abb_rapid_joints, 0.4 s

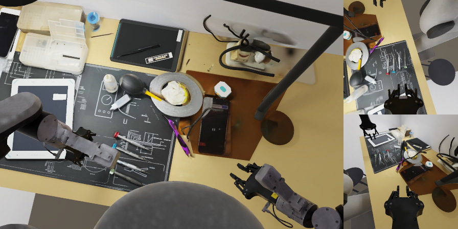R joints -58 61 11 -129 26 6 24, 231 -152 86, 40 71 -58, 87 -50 -1, 24. L joints -88 87 111 -129 -9 24 -62, 229 245 108, -6 -25 -97, -97 25 -1, 17. Camera 126 10 1096, 22 3 -97, 15 -99 0
T_ROB_R: MoveAbsJ [-58.1,60.6,10.6,-129.2,26.2,6.0,24.2], vmax, fine, tool0;
T_ROB_R: g_MoveTo 24.4;
T_ROB_L: MoveAbsJ [-87.6,86.6,110.6,-129.5,-9.3,24.1,-62.3], vmax, fine, tool0;
T_ROB_L: g_MoveTo 16.8;

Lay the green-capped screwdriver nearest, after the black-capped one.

Stop;
